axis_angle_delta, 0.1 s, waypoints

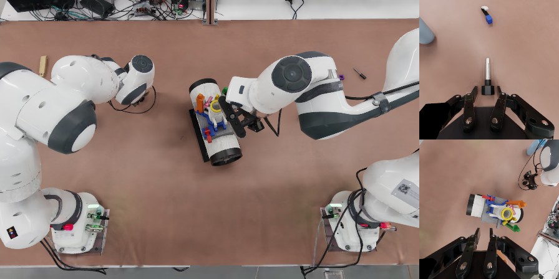R 263 -89 320, 23 14 -96, 83 49 27, 26. L 505 336 22, 18 30 -94, 88 -48 1, 50. Camera -87 14 1038, 35 0 -94, -1 -100 0

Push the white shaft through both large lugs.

right position: 0.1 0.0 0.0; rotation: 0.72 0.58 -0.38 0.5; gripper: 2.5
left position: 0.1 0.0 -0.1; rotation: 0.90 -0.34 -0.27 0.4; gripper: 1.0
